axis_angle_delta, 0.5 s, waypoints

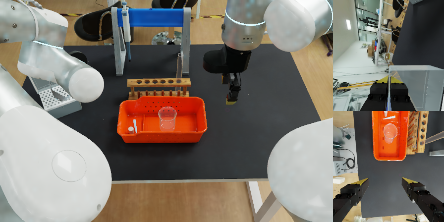R 651 -173 217, 0 -1 -100, 100 -1 0, 83. L 884 426 155, 76 52 -39, -33 -20 -92, 3. Camera 53 32 854, 64 -2 -77, -3 -100 0

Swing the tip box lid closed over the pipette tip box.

right position: 0.0 0.0 0.0; rotation: -0.09 -0.52 -0.85 0.1; gripper: 8.4
left position: -0.2 -0.3 0.0; rotation: -0.72 0.31 -0.62 0.2; gripper: 4.3
